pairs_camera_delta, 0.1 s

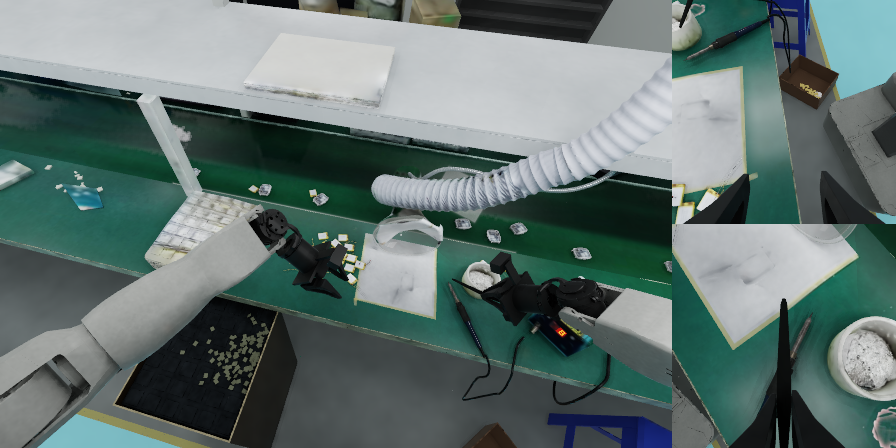R 354 167 777, -40 13 91, 75 -52 41, 9. L 9 137 734, 69 63 36, -40 74 -54, 43. Base. Camera 860, 1 -59 -80

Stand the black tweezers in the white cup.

R: position x=+28 y=-10 z=+9 rotation rx=-2.0 ry=+1.5 rz=+0.2 grip=-9 | L: position x=-18 y=+9 z=-12 rotation rx=+0.3 ry=-1.4 rz=-2.2 grip=+1
